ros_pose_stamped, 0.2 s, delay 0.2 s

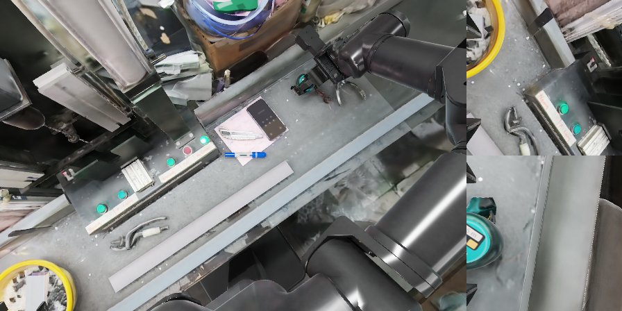R 399 -579 34, 26 6 -96, 19 -98 -1, 99. L 265 355 212, 45 -29 -84, -55 -83 0, 83. Camera 199 -150 759, 16 -11 -98, -55 -83 0
right_pose: {position: {x: 0.3986, y: -0.5791, z: 0.0340}, orientation: {x: -0.987, y: -0.093, z: -0.133, w: 0.016}}
right_gripper: {position: 0.0992}
left_pose: {position: {x: 0.2646, y: 0.3549, z: 0.2118}, orientation: {x: 0.919, y: -0.278, z: 0.267, w: 0.079}}
left_gripper: {position: 0.0828}

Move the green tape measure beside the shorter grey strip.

right_pose: {position: {x: 0.3973, y: -0.5799, z: 0.0172}, orientation: {x: -0.987, y: -0.093, z: -0.132, w: 0.015}}
right_gripper: {position: 0.0953}
left_pose: {position: {x: 0.2643, y: 0.3550, z: 0.2116}, orientation: {x: 0.919, y: -0.278, z: 0.267, w: 0.079}}
left_gripper: {position: 0.0831}
